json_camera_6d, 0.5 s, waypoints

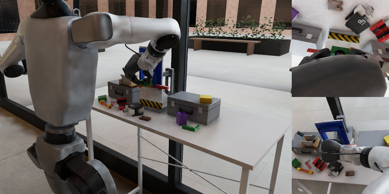R -10 -60 994, 32 71 62, -87 -4 50, 39, tips -26 62 129, -27 110 126, -56 47 56. L -471 -108 1156, -28 63 73, -20 -78 60, 22, tips 10 63 124, 8 90 129, 44 34 51. Camera 381, 0 -95 -30
{"right": {"position": [-0.010, -0.060, 0.994], "rotation": [-0.383, 0.698, -0.605, -0.866, -0.044, 0.498], "gripper": 0.039, "thumb": [-0.026, 0.062, 0.129], "index": [-0.027, 0.110, 0.126], "middle": [-0.056, 0.047, 0.056]}, "left": {"position": [-0.471, -0.108, 1.156], "rotation": [-0.941, -0.024, -0.339, -0.196, -0.777, 0.598], "gripper": 0.022, "thumb": [0.010, 0.063, 0.124], "index": [0.008, 0.090, 0.129], "middle": [0.044, 0.034, 0.051]}}

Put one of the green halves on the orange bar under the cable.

{"right": {"position": [0.001, -0.066, 1.006], "rotation": [-0.394, 0.700, -0.596, -0.862, -0.056, 0.504], "gripper": 0.000, "thumb": [-0.026, 0.062, 0.129], "index": [-0.027, 0.110, 0.126], "middle": [-0.056, 0.047, 0.056]}, "left": {"position": [-0.471, -0.108, 1.156], "rotation": [-0.940, -0.025, -0.339, -0.195, -0.777, 0.598], "gripper": 0.027, "thumb": [0.010, 0.063, 0.124], "index": [0.008, 0.089, 0.129], "middle": [0.044, 0.034, 0.051]}}
